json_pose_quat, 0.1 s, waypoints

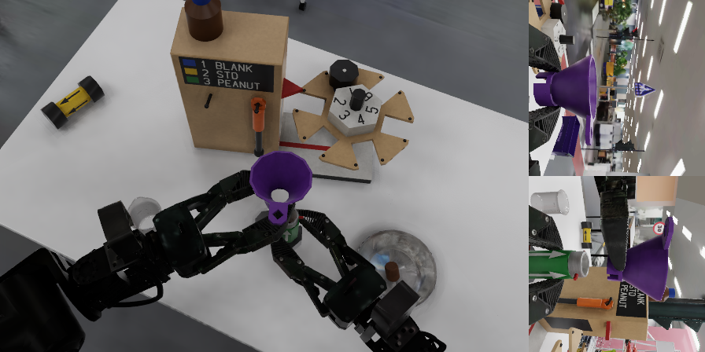R 398 79 154, 42 91 -4, 91 -42 2, 32. L 404 88 229, 77 -63 9, -63 -77 5, 39. Camera 158 -4 826, 39 19 -90, 43 -90 0
{"right": {"position": [0.398, 0.079, 0.154], "rotation": [0.369, -0.602, -0.394, -0.588], "gripper": 0.032}, "left": {"position": [0.404, 0.088, 0.229], "rotation": [0.266, 0.641, -0.209, 0.689], "gripper": 0.039}}

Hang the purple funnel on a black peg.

{"right": {"position": [0.397, 0.079, 0.153], "rotation": [0.371, -0.602, -0.391, -0.589], "gripper": 0.020}, "left": {"position": [0.420, 0.139, 0.279], "rotation": [0.311, 0.688, -0.221, 0.617], "gripper": 0.027}}
